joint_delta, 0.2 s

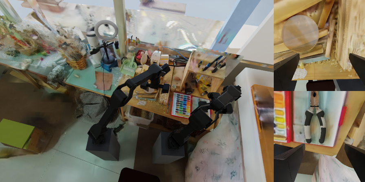R joints -50 96 71 -66 0 -49, 187 -455 171, 0 1 -100, -2 -100 -1, 69. L joints -45 136 123 -74 3 -33, 328 -112 146, 0 -9 -100, -20 -98 8, 86. Camera -196 -16 1039, 50 3 -86, 6 -100 0

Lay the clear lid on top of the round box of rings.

R500500500500500500501 L581501497503539593500
